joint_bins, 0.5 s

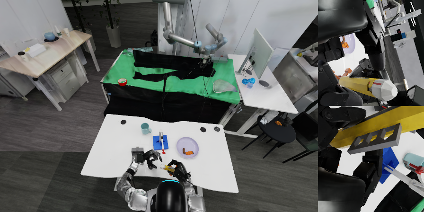R joints 16 -13 17 -34 -23 25 12, 219 -21 149, 1 91 -41, 99 5 15, 27, tips -9 67 131, -8 103 129, -48 45 62. L joints -24 39 -39 19 -48 -32 -39, 224 52 219, -63 -77 -11, -65 60 -46, 44, tips 4 -61 133, 4 -111 132, -40 -46 63. Camera -86 56 1163, 66 2 -75, 5 -100 2

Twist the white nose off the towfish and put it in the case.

128 128 128 128 128 128 128 0 128 128 128 128 128 128 128 128 128 128 129 127 127 127 128 129 128 128 128 128 128 128 128 128 128 128
